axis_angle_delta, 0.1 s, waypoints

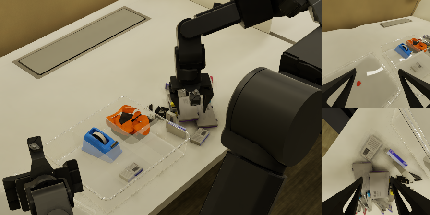R 414 -96 46, -12 5 -99, 67 74 -4, 65. L 422 380 147, 80 -37 -47, -42 -91 0, 99. Camera -284 756 949, 53 -56 -63, -73 -69 -1

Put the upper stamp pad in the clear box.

right position: 0.8 0.0 0.4; rotation: -0.08 -1.00 -0.02 1.3; gripper: 6.5
left position: 0.0 0.0 0.1; rotation: -0.39 -0.86 0.32 0.4
